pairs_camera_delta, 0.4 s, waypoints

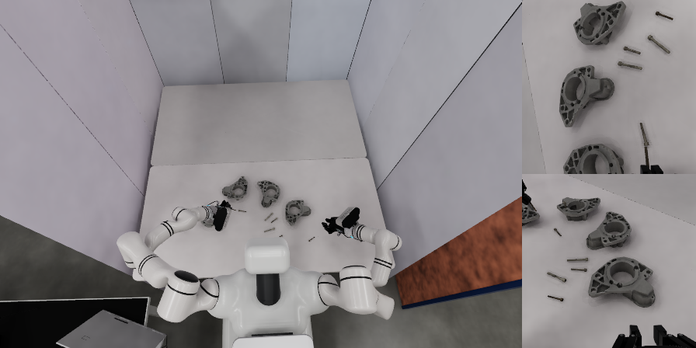R 286 214 1297, -48 -4 88, 72 -59 36, 20. L -147 164 1375, 42 2 91, -32 94 13, 5. Camera 1386, -1 -48 -88

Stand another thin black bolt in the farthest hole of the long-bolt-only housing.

R: rotation rx=+0.0 ry=+0.0 rz=+0.1 | L: position x=+8 y=-53 z=+17 rotation rx=+18.0 ry=-9.0 rz=+26.9 grip=-5
